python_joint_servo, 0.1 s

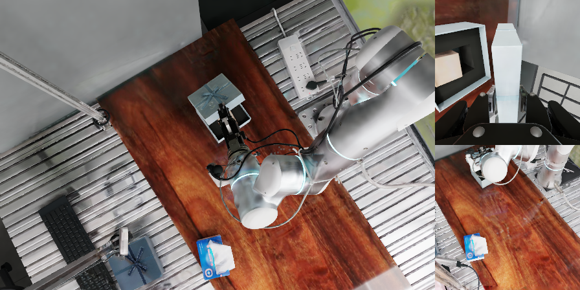R joints -7 -13 21 137 -52 15 52, 362 -223 198, -18 -79 -59, 8 -61 79, 32. Camera 488 -27 1503, -4 -8 -100, -88 47 0
arm.servo_j([-0.115, -0.228, 0.375, 2.396, -0.914, 0.268, 0.916])
arm.gripper.move(0.032)

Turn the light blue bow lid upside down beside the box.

arm.servo_j([-0.116, -0.189, 0.395, 2.381, -0.860, 0.273, 0.874])
arm.gripper.move(0.031)
